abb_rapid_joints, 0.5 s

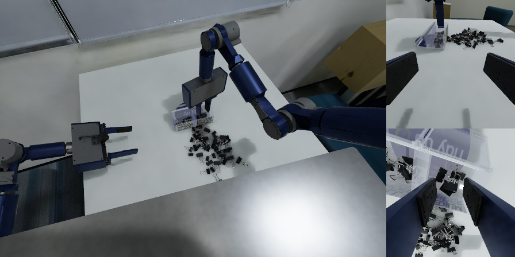R joints -47 98 75 -68 4 111 -1, 544 -162 59, 0 0 -100, 33 -94 0, 34. L joints -94 -86 98 -103 -70 81 69, 464 124 85, 11 -93 -35, -99 -12 0, 86. Torso joints 495. Base. Head -14 58. Camera 117 -14 655, 51 -13 -85, -25 -97 0
T_ROB_R: MoveAbsJ [-47.3,98.3,75.4,-67.9,4.2,110.7,-1.3], vmax, fine, tool0;
T_ROB_R: g_MoveTo 33.7;
T_ROB_L: MoveAbsJ [-93.8,-86.0,98.2,-103.3,-70.0,81.2,68.9], vmax, fine, tool0;
T_ROB_L: g_MoveTo 86.0;
Set_torso [494.9];
Set_base [0.0,0.0,0.0];
Set_head [-14.1,58.0];

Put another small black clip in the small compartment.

T_ROB_R: MoveAbsJ [-45.3,98.3,75.5,-69.5,4.2,114.1,-1.3], vmax, fine, tool0;
T_ROB_R: g_MoveTo 33.3;
Set_head [-14.0,57.9];
